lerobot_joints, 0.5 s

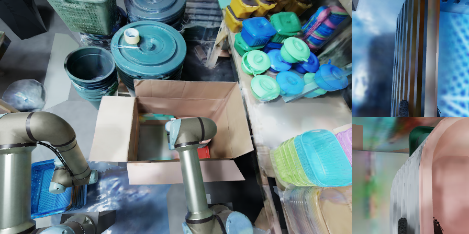R joints 97 -7 88 -182 -107 -174, 620 -201 234, 22 -28 -93, -4 -96 27, 24. L joints 95 -16 130 -189 -83 -5, 254 520 275, -28 10 -96, -16 98 15, 20. Camera 139 5 1574, 41 -14 -90, -5 -99 13
{"right_j1.pos": 96.9, "right_j2.pos": -7.4, "right_j3.pos": 87.8, "right_j4.pos": -182.2, "right_j5.pos": -107.3, "right_j6.pos": -174.0, "right_grip.pos": 27, "left_j1.pos": 95.2, "left_j2.pos": -15.9, "left_j3.pos": 130.2, "left_j4.pos": -189.4, "left_j5.pos": -83.2, "left_j6.pos": -5.3, "left_grip.pos": 23}

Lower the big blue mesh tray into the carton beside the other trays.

{"right_j1.pos": 96.8, "right_j2.pos": -6.9, "right_j3.pos": 85.9, "right_j4.pos": -180.8, "right_j5.pos": -107.7, "right_j6.pos": -173.9, "right_grip.pos": 0, "left_j1.pos": 95.2, "left_j2.pos": -15.9, "left_j3.pos": 130.2, "left_j4.pos": -189.4, "left_j5.pos": -83.2, "left_j6.pos": -5.3, "left_grip.pos": 0}
